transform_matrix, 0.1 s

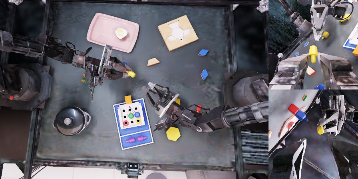R 1 -42 115, 54 81 -21, -43 48 76, 40. L 52 33 120, -20 -95 -24, -69 31 -65, 16. Camera -104 4 708, 15 1 -99, 4 -100 0
right matrix: -0.722 -0.431 0.541 0.001 0.322 0.483 0.814 -0.042 -0.612 0.762 -0.210 0.115; gripper: 0.040
left matrix: -0.695 -0.691 -0.200 0.052 -0.039 0.314 -0.949 0.033 0.718 -0.652 -0.245 0.120; gripper: 0.016

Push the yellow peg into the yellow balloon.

right matrix: -0.718 -0.427 0.550 0.002 0.336 0.478 0.811 -0.040 -0.609 0.768 -0.200 0.114; gripper: 0.041
left matrix: -0.664 -0.710 -0.235 0.042 -0.007 0.321 -0.947 0.023 0.748 -0.627 -0.218 0.116; gripper: 0.001
